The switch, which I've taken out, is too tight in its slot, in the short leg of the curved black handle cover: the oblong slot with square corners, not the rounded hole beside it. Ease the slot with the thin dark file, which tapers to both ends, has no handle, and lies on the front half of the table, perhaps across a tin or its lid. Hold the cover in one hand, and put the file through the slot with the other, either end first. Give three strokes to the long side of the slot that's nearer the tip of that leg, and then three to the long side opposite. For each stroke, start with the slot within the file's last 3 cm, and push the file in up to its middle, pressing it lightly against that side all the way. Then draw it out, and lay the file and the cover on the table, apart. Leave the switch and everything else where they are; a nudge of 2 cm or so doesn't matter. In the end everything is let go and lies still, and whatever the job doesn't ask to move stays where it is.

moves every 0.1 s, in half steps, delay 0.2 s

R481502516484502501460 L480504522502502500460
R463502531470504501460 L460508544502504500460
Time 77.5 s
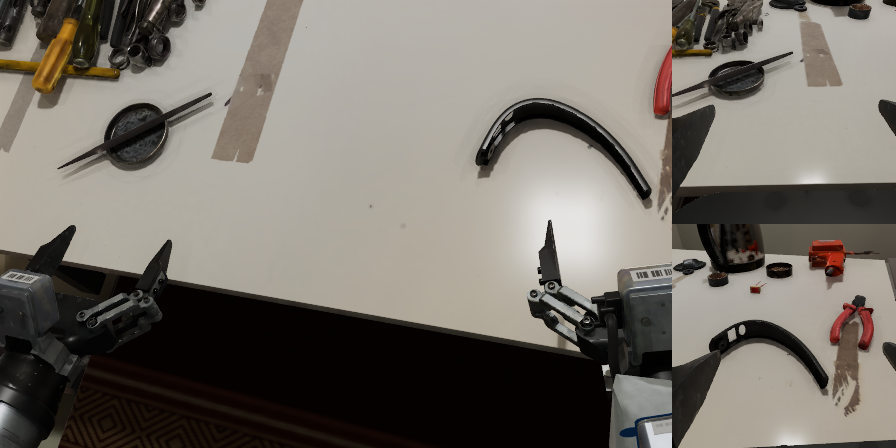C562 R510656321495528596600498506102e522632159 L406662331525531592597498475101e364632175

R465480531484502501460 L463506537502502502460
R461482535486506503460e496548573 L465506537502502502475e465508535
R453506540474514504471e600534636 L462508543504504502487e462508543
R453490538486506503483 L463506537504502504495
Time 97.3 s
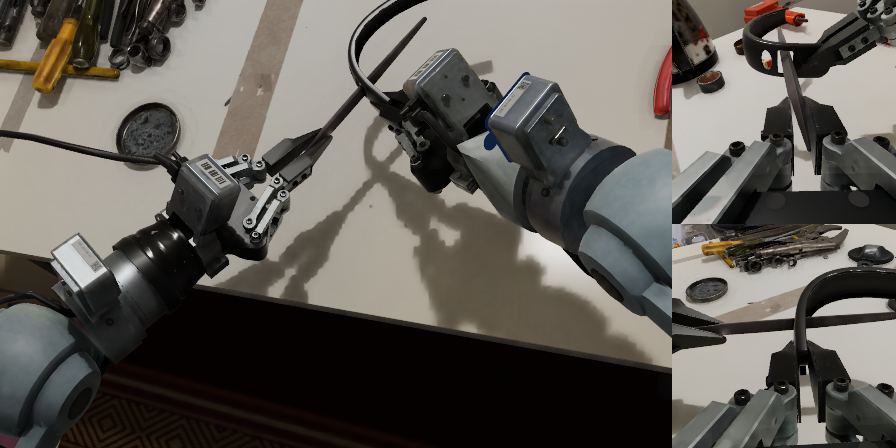C562 R464658351433540563569500572008e570615233 L455656344568525569567517428009e355646216

R508502505
R508502505
R508502505 L494502503
R508502505 L492502505
R506500503 L479504490
R504500502 L464506475
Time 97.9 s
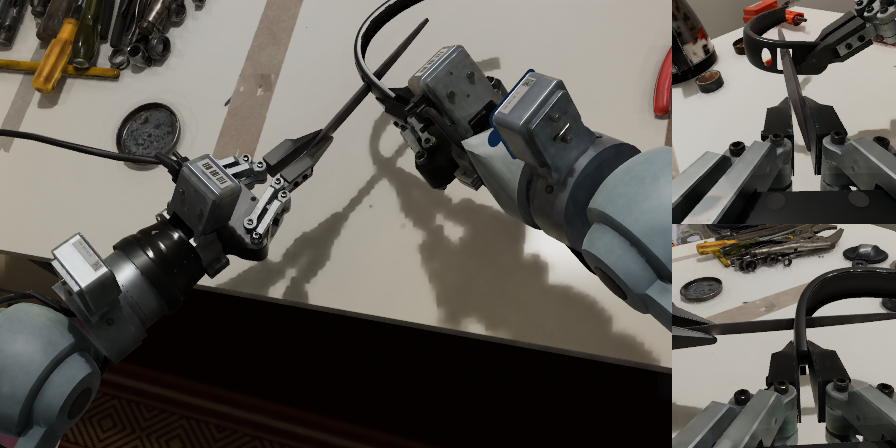C562 R465658352434540564570500572008e570615233 L455656344568525569567517428009e355646215

L455506464
L455504466
L461504471
L465502487
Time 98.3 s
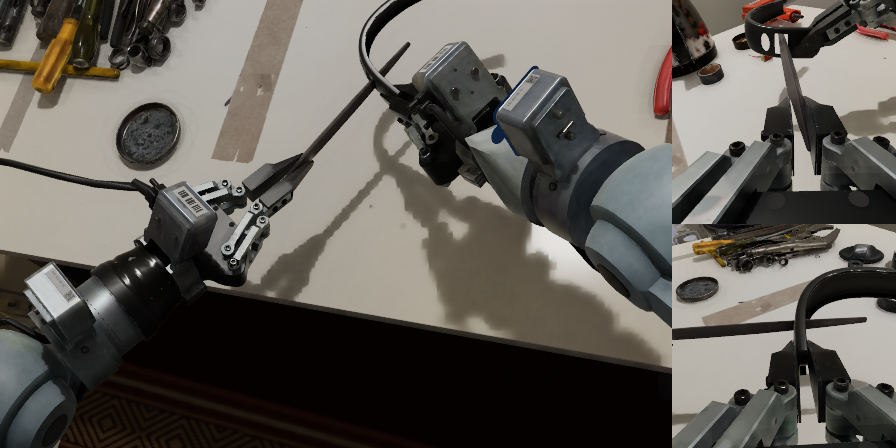C562 R466658352435540565570499571008e570615233 L450656338569525568567517427009e351642210

L466498497
L466496505
L470496507
L475498512
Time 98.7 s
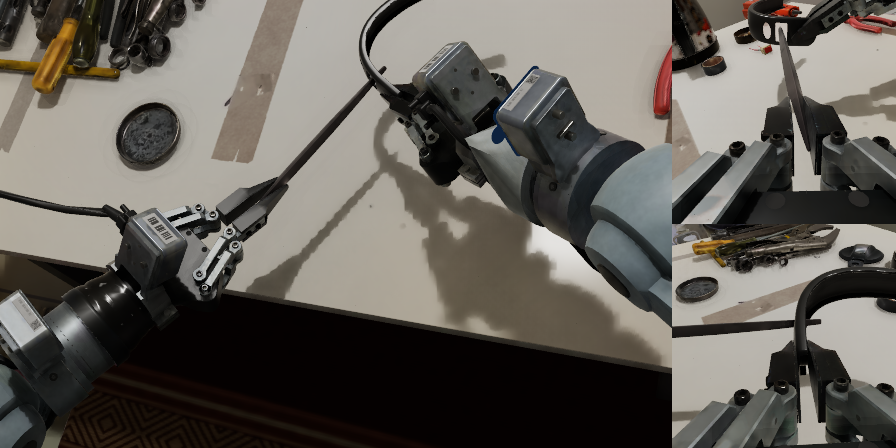C562 R466658352435540565570499571008e570615233 L445656334569525568566516427008e347639205

L477496516
L478496520
L478496524
L478498524
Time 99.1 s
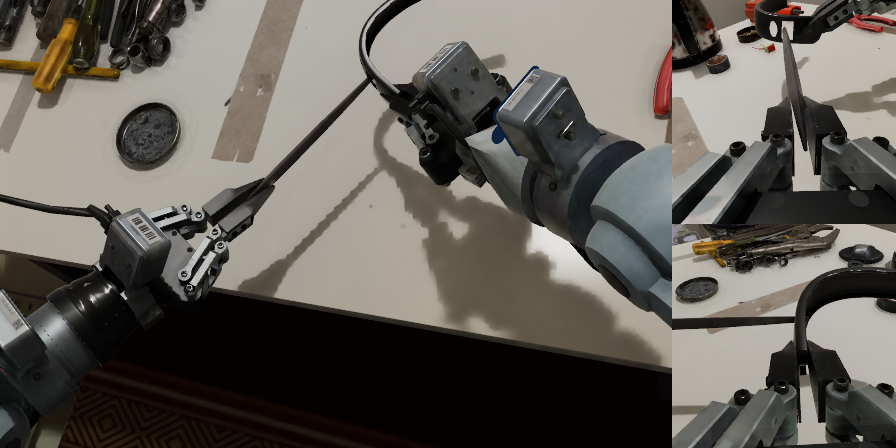C562 R466658352435540565570499571008e570615233 L442656334569525568566516427008e345638204

L481498518
L485498515
L485498513
L485498513
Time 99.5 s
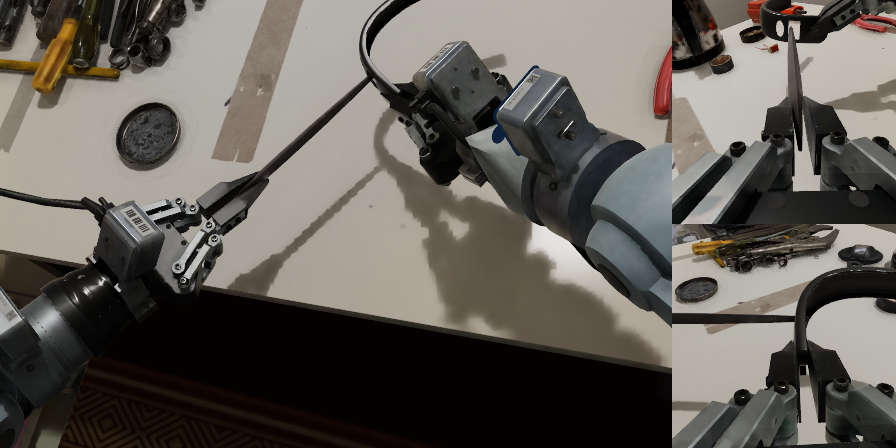C562 R466658353435540565570499571008e570615233 L441656336569525568566516426008e345638205

L485498513
L489500511
L491500509
L495500506
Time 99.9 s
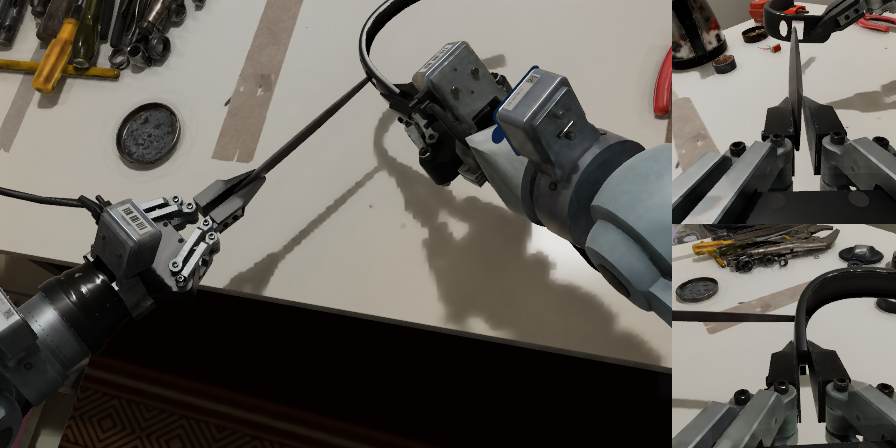C562 R466658352435540565570499571008e570615233 L440655336569525568566517427008e345638205

L494500504
L496500504
L496500502
L496500502
L507502509
L517502515
L534504523
R492500495 L542502526
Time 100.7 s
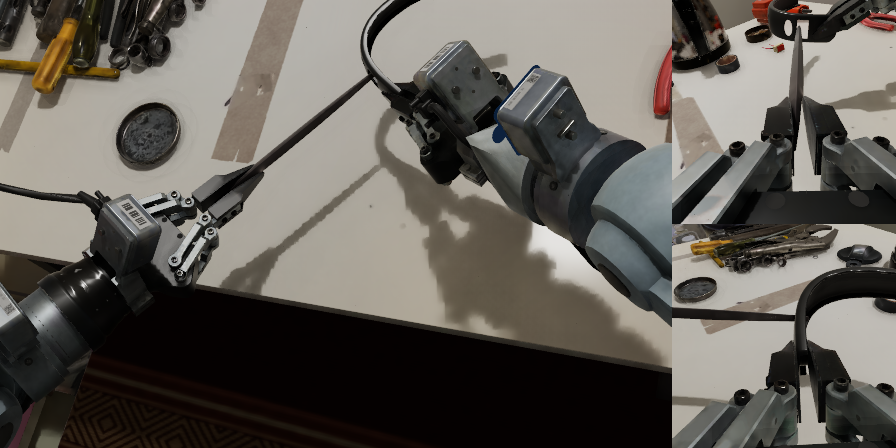C562 R467658353436540565571499571008e570615233 L441655338568525569566517427009e345638207

R489500493 L547500528
R489502491 L549498528
R489502491 L546498526
R491502493 L538496525
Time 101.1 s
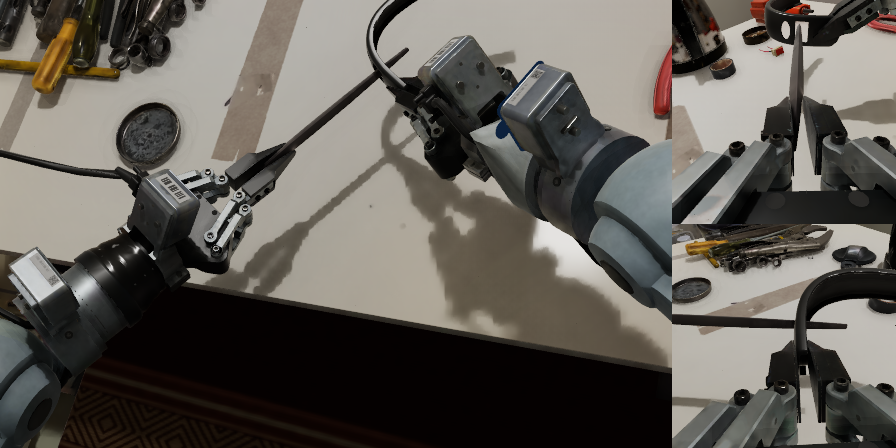C562 R467658354436540566571498570008e570615233 L448657343568526569567517428009e350643213

R496502494 L532494519
R496502494 L519494510
R496502494 L519496506
R496502496 L521496506
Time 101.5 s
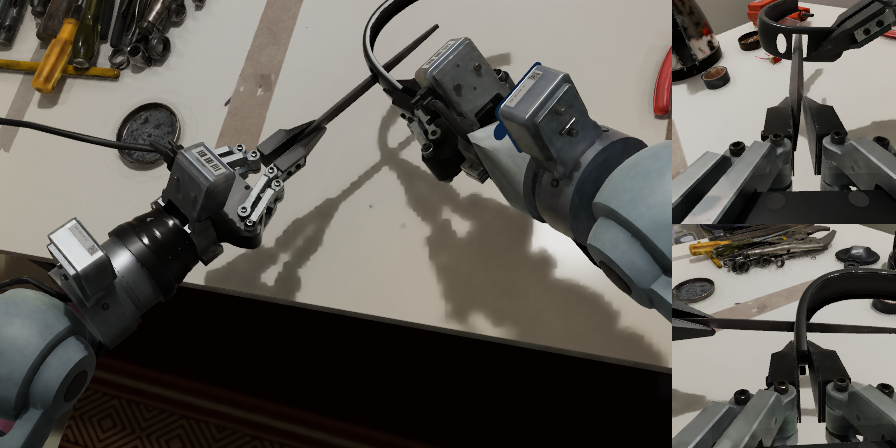C562 R467658353435540565571499571008e570615233 L454657347568526569567517428009e355646218

R496502496 L523496508
R498502496 L521494506
L521496506
L520496504
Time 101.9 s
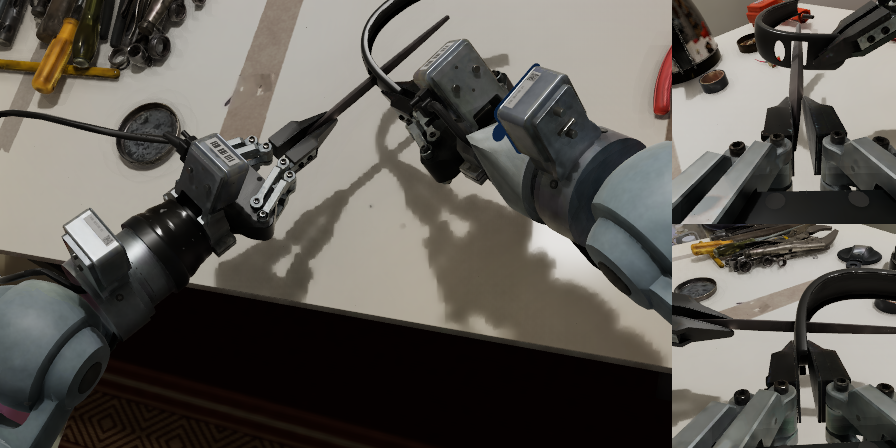C562 R466658353435540565570499571008e570615233 L456657349567526569567517428008e357647220

L518496502
L512496499
L510496497
L510496495
